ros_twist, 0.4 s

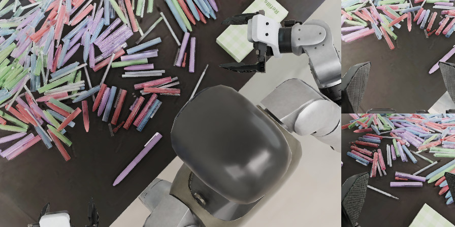R 168 -182 134, 69 61 -39, 66 -75 1, 82. L 156 247 135, 63 -50 -60, -61 -80 3, 77. Camera 38 99 1057, 12 -11 -99, -70 -71 0

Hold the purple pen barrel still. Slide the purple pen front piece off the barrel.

right_twist: {linear: {x: 0.001, y: 0.044, z: -0.013}, angular: {x: -0.06, y: 0.02, z: 0.15}}
right_gripper: {position: 0.082}
left_twist: {linear: {x: -0.002, y: -0.017, z: -0.013}, angular: {x: 0.00, y: 0.01, z: -0.14}}
left_gripper: {position: 0.070}
